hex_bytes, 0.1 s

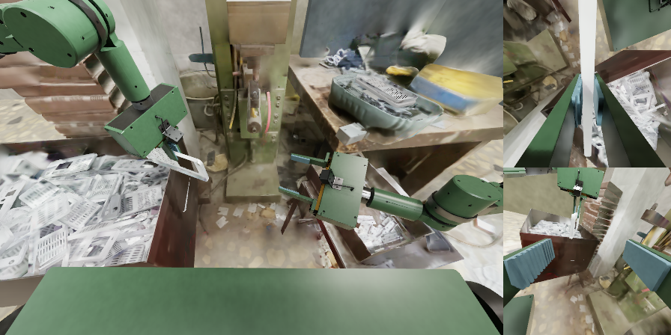R 93 329 254, -90 8 42, 38 -30 87, 86. L -205 324 317, 2 100 8, -38 9 -92, 11. Base. Head 0 50. Camera 1259, 0 77 64, 100 0 0

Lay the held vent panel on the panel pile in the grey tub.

7E075A9138248678960008A77DD80184A8037E2FFF800800800800800
